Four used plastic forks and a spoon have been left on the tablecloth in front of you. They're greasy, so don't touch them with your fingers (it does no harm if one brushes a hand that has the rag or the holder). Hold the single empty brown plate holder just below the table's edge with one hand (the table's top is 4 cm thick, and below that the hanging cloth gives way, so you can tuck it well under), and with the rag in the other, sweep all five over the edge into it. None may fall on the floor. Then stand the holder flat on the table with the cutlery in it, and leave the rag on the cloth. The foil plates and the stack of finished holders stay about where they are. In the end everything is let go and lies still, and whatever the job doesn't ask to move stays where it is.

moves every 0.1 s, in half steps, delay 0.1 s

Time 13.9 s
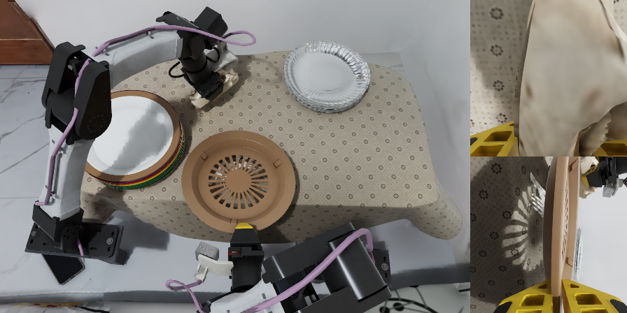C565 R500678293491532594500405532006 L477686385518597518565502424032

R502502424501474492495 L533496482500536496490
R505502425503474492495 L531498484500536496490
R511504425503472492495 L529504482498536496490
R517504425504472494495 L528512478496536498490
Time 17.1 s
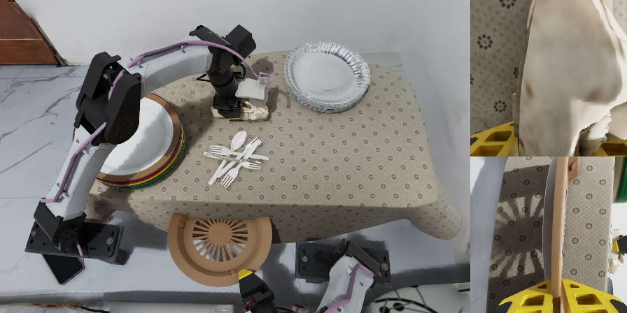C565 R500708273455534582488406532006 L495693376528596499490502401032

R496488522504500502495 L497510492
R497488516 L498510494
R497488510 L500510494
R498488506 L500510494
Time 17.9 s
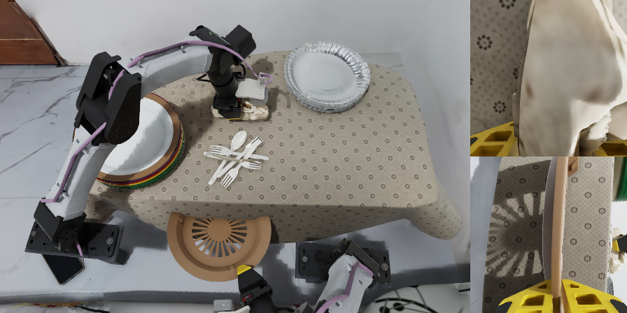C565 R499708276455533583489406532006 L495693375528596499490502401031

R500494504 L498510494
R500496502 L498508494
L498508494
L498508494
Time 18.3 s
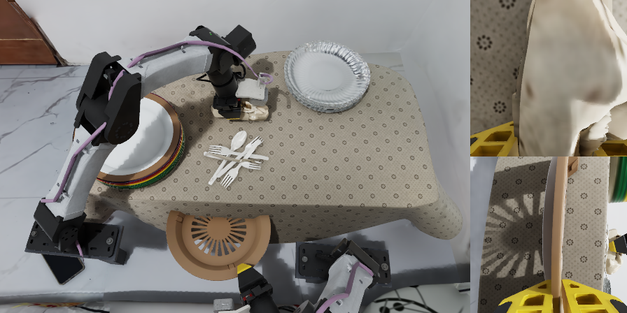C565 R499707276454532583489406531006 L495693375528596499490502401031

L498508494
L498508494
L496508472498502502490
L492508450498504502490
L491510426
L487510409494504506490
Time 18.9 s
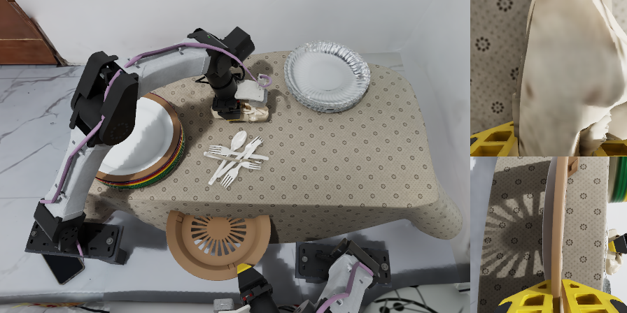C565 R499707276454532583489406531006 L495693374530595501489505401031

L483512403493500509490
L479512405491496509490
L473512408491494509490
L469512408491494511490
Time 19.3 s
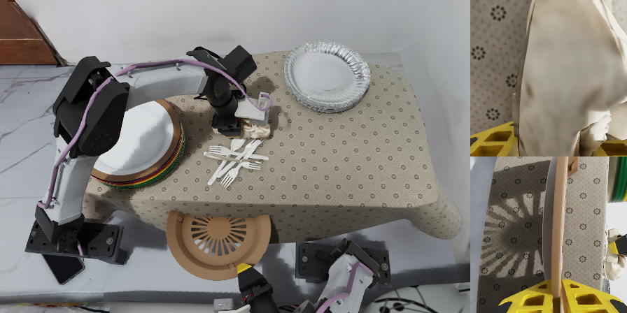C565 R499707276454532583489405531006 L496693361533595501485506401031

L467512406491494513490
L465512406491494515490
L463512408493492515490
L461512411493492515490
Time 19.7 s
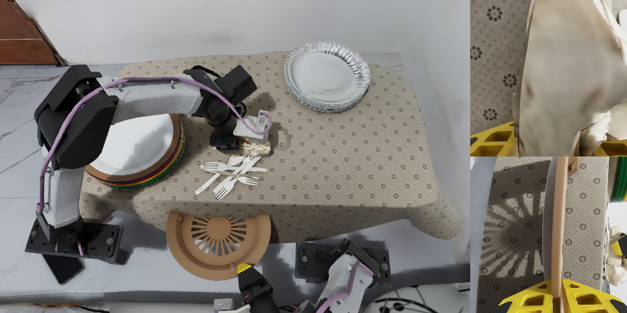C565 R499707276454532583489405531006 L496693348534594499484505401031

L459512411493492515490
L460512413493492517490
L458512415495490516490
L458514415495490516490
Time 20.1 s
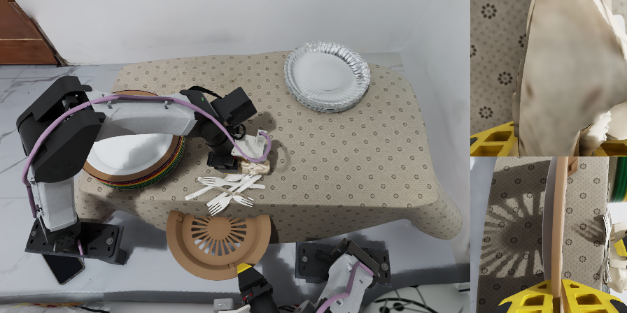C565 R499707276454532583489405531006 L495693335534594499484505401031

L456512419495490516490
L456512423495490516490
L454512425495490516490
L454512425495490516490
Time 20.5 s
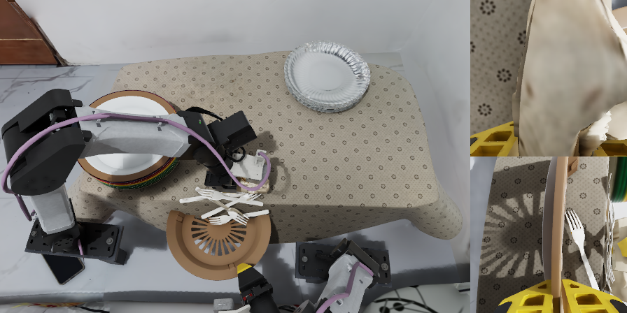C565 R499707276454532583489405531006 L494693323534594499484504401031

L454512425495492516490
L455512427495490516490
L455512429497490516490
L455512431497490516490
